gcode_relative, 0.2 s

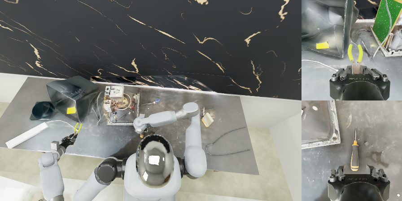R 339 66 105, 16 -3 -99, -18 -98 0, 61. L 305 607 157, 78 -13 -62, -17 -99 0, 25. Camera -88 29 1347, 51 -3 -86, -3 -100 2

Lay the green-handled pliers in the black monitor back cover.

T1 G91 G1 X1.0 Y1.7 Z-21.7 A0.1 B0.4 C-2.9 S60.4
T2 G91 G1 X7.8 Y49.6 Z-2.7 A0.2 B0.2 C5.9 S0.0
